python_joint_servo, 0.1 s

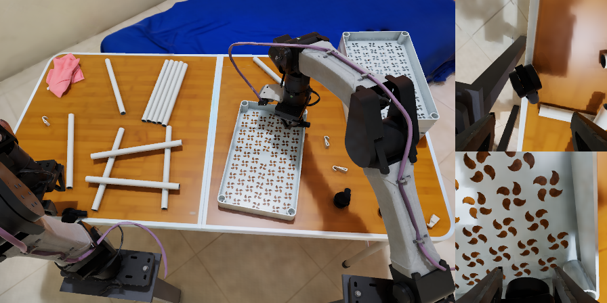R joints 28 145 127 -74 1 -41, 426 -83 41, -1 -3 -100, 94 -35 1, 37. L joints 48 82 49 -65 -3 -51, 119 457 87, -13 -7 -99, 98 15 -14, 58. Camera -78 0 731, 49 10 -87, 11 -99 -5
right.servo_j([0.496, 2.530, 2.223, -1.286, 0.025, -0.713])
right.gripper.move(0.037)
left.servo_j([0.836, 1.432, 0.860, -1.136, -0.049, -0.890])
left.gripper.move(0.058)

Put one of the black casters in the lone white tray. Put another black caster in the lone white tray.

right.servo_j([0.494, 2.543, 2.151, -1.191, 0.003, -0.715])
right.gripper.move(0.000)
left.servo_j([0.812, 1.579, 0.962, -1.213, -0.096, -1.120])
left.gripper.move(0.057)
